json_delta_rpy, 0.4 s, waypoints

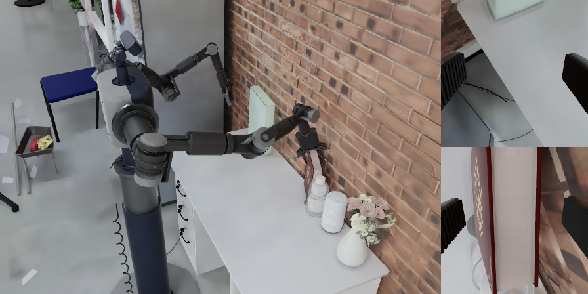R 791 -218 214, 41 5 -91, 86 -37 36, 73. L 649 448 212, 24 -29 -93, -52 -84 13, 75. Camera -204 -1516 1366, 31 77 -56, 93 -37 0

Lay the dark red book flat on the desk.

{"right": {"position": {"x": 2.7, "y": 3.8, "z": -33.4}, "rotation": {"roll": 0.2, "pitch": 0.5, "yaw": -0.3}, "grip": 0.99}, "left": {"position": {"x": 0.0, "y": -0.1, "z": -0.1}}}
